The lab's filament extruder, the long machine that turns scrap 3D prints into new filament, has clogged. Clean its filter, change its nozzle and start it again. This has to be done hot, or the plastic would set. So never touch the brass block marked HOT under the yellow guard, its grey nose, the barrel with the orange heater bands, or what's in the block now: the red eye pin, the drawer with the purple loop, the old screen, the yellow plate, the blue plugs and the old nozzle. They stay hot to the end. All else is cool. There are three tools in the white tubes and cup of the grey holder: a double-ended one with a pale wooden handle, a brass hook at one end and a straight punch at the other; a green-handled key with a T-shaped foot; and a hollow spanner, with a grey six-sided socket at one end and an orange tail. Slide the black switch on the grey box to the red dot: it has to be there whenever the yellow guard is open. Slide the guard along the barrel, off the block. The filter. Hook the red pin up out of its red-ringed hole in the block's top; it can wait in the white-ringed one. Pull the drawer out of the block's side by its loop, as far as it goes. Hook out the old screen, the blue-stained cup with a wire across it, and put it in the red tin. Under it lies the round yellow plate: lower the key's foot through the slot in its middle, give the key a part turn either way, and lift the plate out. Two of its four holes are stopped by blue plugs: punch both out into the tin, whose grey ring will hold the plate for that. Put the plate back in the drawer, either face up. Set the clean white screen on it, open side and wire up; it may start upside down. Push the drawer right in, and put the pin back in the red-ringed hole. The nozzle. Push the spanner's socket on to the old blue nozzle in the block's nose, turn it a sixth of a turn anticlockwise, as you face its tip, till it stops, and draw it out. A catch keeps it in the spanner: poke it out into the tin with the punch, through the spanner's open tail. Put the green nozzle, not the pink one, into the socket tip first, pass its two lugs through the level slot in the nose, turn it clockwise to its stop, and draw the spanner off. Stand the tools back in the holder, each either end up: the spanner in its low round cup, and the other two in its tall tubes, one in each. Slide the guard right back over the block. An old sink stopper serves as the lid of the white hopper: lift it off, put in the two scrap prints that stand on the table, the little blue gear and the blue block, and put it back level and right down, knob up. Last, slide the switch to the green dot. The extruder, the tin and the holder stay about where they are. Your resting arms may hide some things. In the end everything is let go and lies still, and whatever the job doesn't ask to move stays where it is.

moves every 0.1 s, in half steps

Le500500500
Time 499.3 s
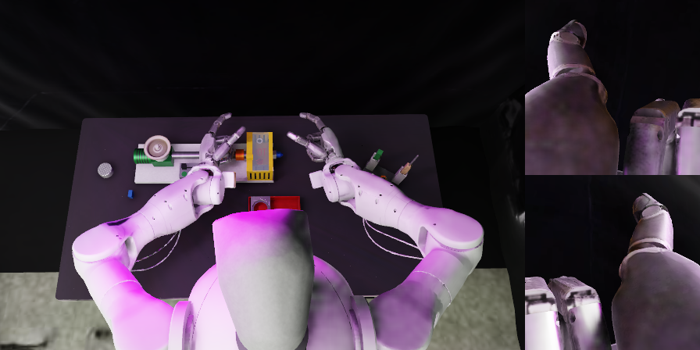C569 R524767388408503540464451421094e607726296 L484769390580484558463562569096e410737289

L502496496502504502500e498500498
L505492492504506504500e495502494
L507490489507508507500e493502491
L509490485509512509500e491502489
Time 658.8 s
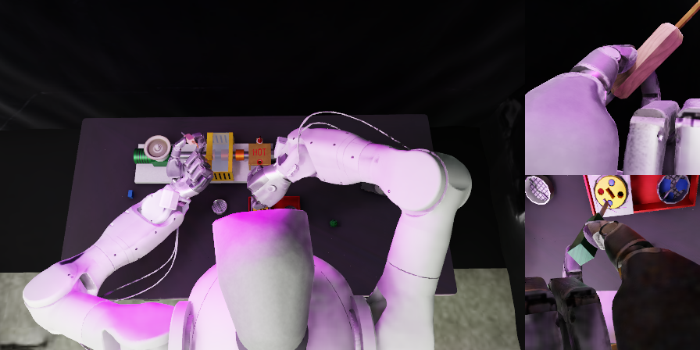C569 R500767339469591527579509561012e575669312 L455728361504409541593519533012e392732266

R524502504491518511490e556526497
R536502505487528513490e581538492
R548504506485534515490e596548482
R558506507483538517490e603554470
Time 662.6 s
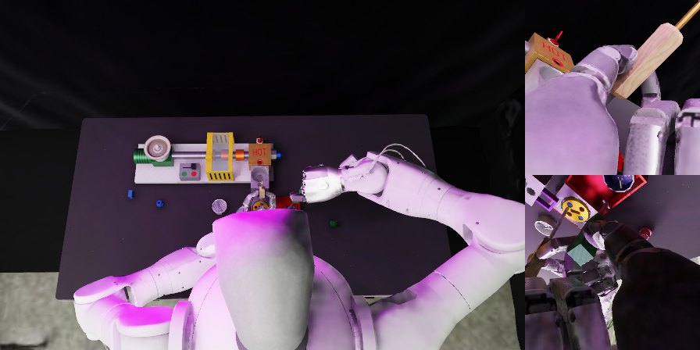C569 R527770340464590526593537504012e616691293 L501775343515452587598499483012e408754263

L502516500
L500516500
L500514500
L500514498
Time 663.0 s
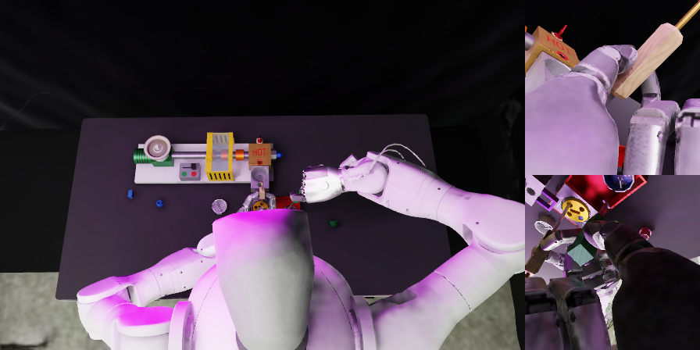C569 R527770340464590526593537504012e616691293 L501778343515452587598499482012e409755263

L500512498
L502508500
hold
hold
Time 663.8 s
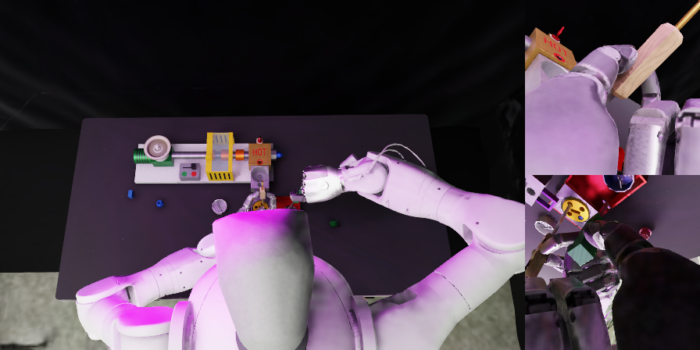C569 R527770340464590526593537504012e616691293 L501776343515452587598498482012e409754263

L497486488
L494496479
L492502475
L492502475
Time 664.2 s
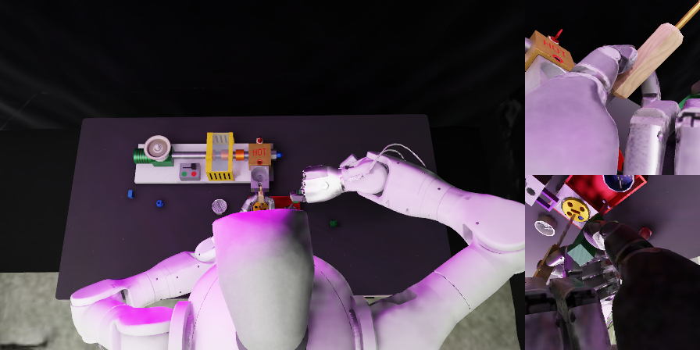C569 R527770340464590526593537504012e616691293 L500775338515452586598498482012e406753261

L494504479
L493508483
L497512490
L500514496
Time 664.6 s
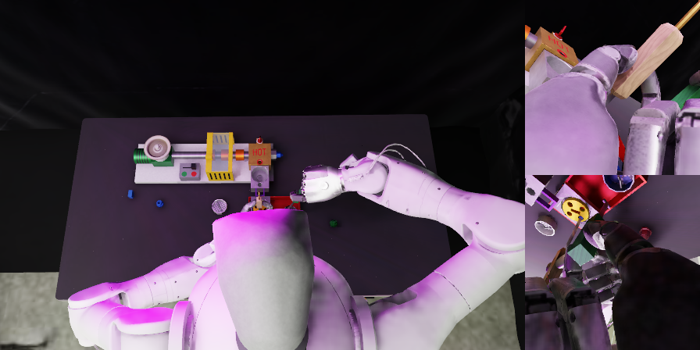C569 R527770340464590526593537504012e616691293 L499776336515452587598499482012e406753259

L500516500
L500516500
L500512500
L500510500e501498510
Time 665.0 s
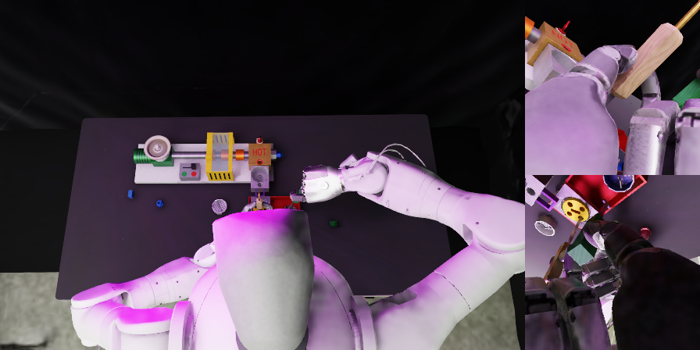C569 R527770340464590526593537504012e616691293 L499779335515452587598499482012e407753260

L500506500e499498510
hold
L502492500
L502486500
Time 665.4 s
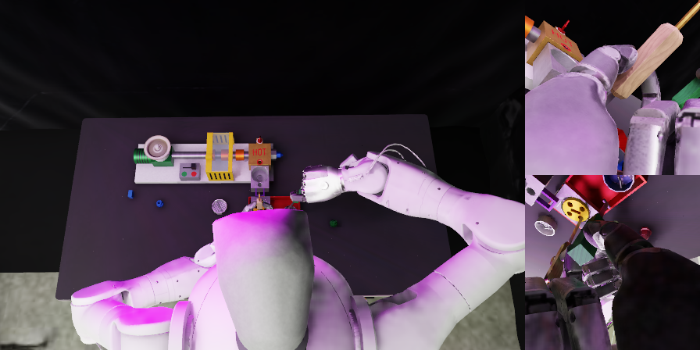C569 R527770340464590526593537504012e616691293 L499779335515452587598498482012e406753261

L500482500
L498478500
L498476502
L500478502
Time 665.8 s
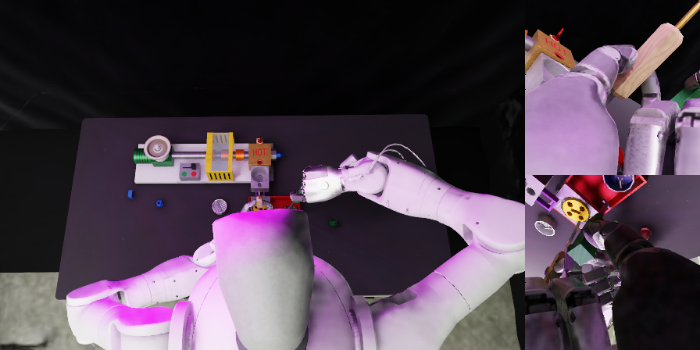C569 R527770340464590526593537504012e616691293 L499774335515452587598498482012e404751261

L500482500
L500484500
L500490502
hold
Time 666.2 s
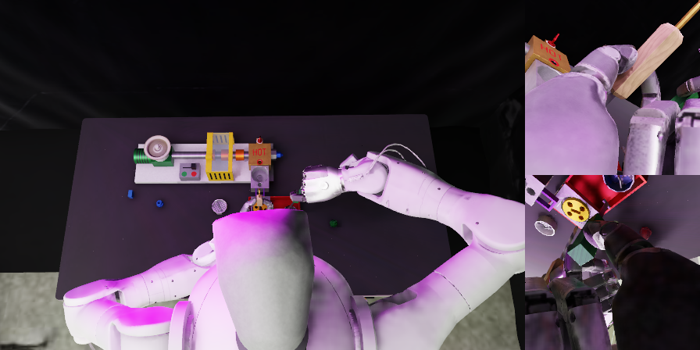C569 R527770340464590526593537504012e616691293 L499771335515452586598498482012e403750261

hold
hold
L500500502502500502490e498498500
L498496504506500504490e498498502
L497490508509500507490e498498502
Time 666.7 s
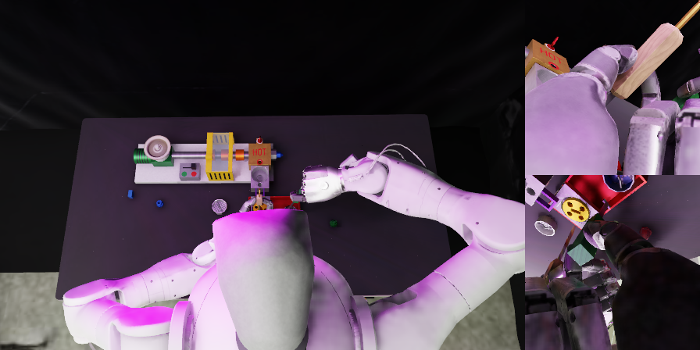C569 R527770340464590526593537504012e616691293 L499770336516450585598501482012e403750261

L495484514515500509490e498498504
L495478518521500514490e498496506
L494474520525498516490e497496508
L492470521529498518490e497496508
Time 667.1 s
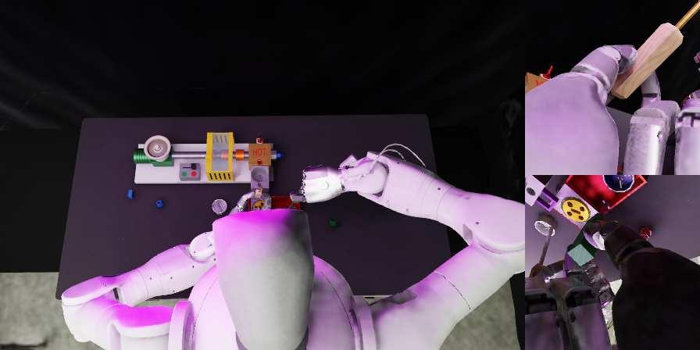C569 R527770340464590526593537504012e616691293 L498765340521439576598514484012e403749262

L490468525532498523490e497494508
L488466527536496525490e497494510
L488464529540496527490e497492512
L487462531542496529490e497492512
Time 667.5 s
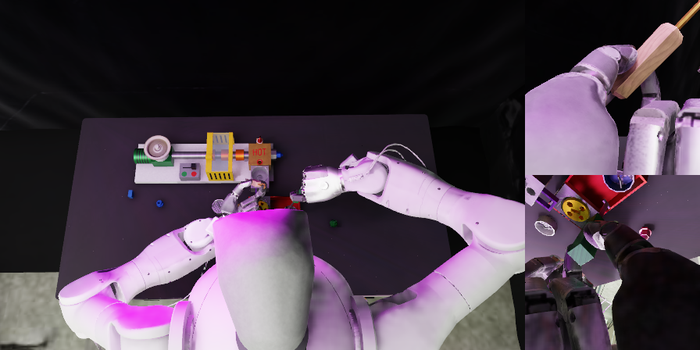C569 R527770340464590526593537504012e616691293 L496758345533425557593536493012e402748264

L485462531544494532490e497492512
L483462531546492532490e497490512
L481462533545490534490e497490512
L479462534547488536490e495490512
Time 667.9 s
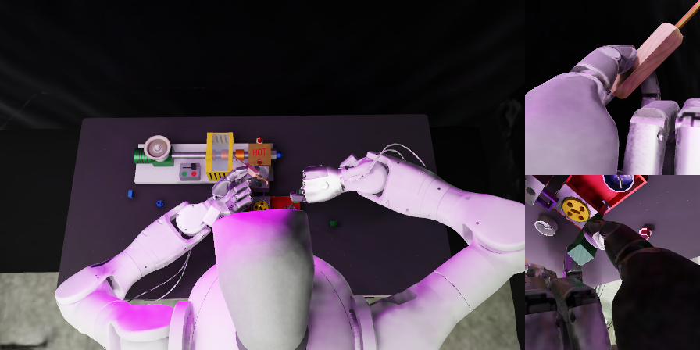C569 R527770340464590526593537504012e616691293 L492750352550420533581557515012e402746267

L477464536549488536490e497488514
L475464538549488538490e497488514
L471464538549486538490e495488512
L469464540549484538490e495488512
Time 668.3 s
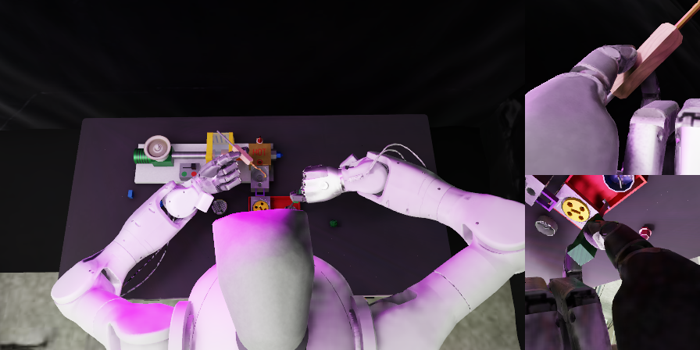C569 R527770340464590526593537504012e616691293 L487742359570430510560566545012e401743270

L469464540547482538490e495488512
L465466539547482538490e495488510
L463466539547482538490e495488510
L461466539545482538490e495486512
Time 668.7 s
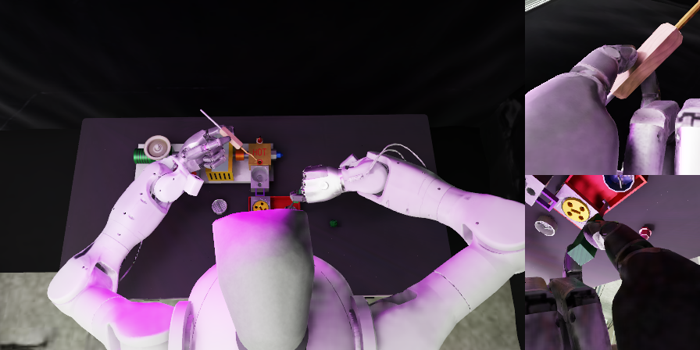C569 R527770340464590526593537504012e616691293 L480735368587451499533558574012e400741272

L461466539543482538490e495486510
L459468539541482535490e495488510
L457468537539482533490e497488508
L457468535535482533490e495488508
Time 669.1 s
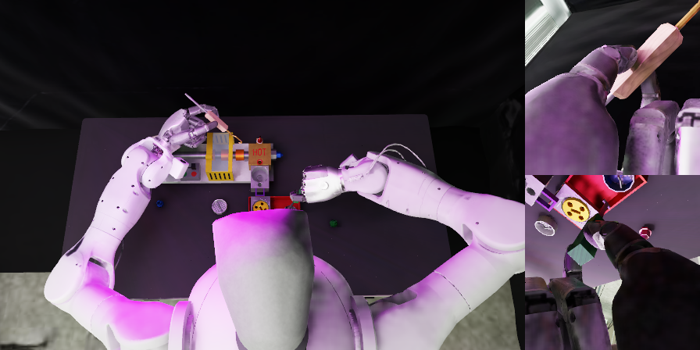C569 R527770340464590526593537504012e616691293 L471729376597476501509539592012e399738274

L457470533533484533490e495490508
L457472531532484531490e498490506
L460474527528486526490e498490506
L462476525524486524490e498490506
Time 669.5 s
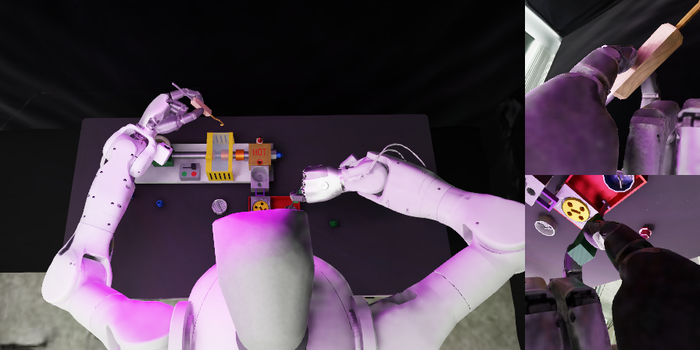C569 R527770340464590526593537504012e616691293 L462723382600497509492517598012e398736275

L466476521522488522490e498492504
L468480518518490520490e498494504
L475484514515490517490e498494502
L479486512513492513490e498496502
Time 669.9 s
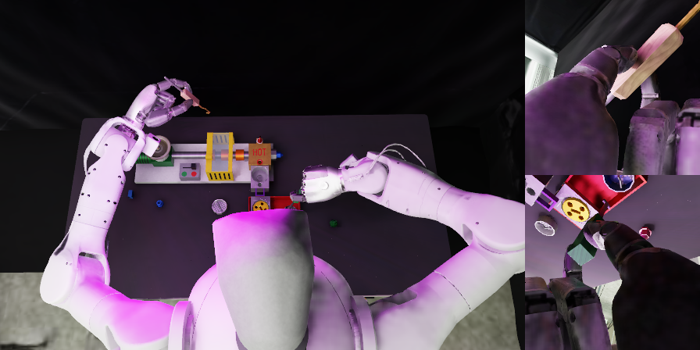C569 R527770340464590526593537504012e616691293 L456720385598509517483503598012e398735276

L485490509509496509490e500496502
L492496505504498504490e500498502
Le500500500
hold
